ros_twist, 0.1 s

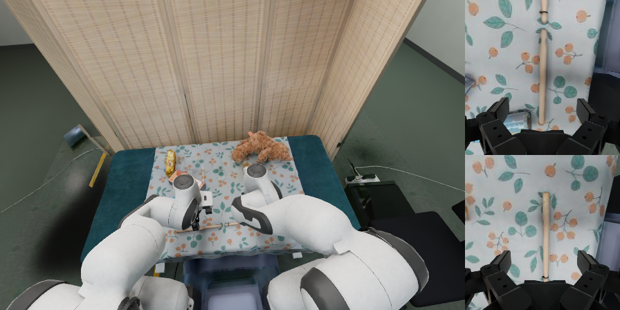R 339 -128 153, 1 -2 -100, -100 -7 -1, 85. L 312 135 155, 1 2 -100, -100 -8 -2, 85. Camera -77 -27 1094, 62 -2 -78, -6 -100 -2

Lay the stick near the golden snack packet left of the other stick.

right_twist: {linear: {x: 0.000, y: 0.005, z: 0.000}, angular: {x: 0.00, y: 0.00, z: 0.00}}
right_gripper: {position: 0.085}
left_twist: {linear: {x: -0.003, y: 0.002, z: 0.000}, angular: {x: 0.00, y: 0.00, z: 0.00}}
left_gripper: {position: 0.085}
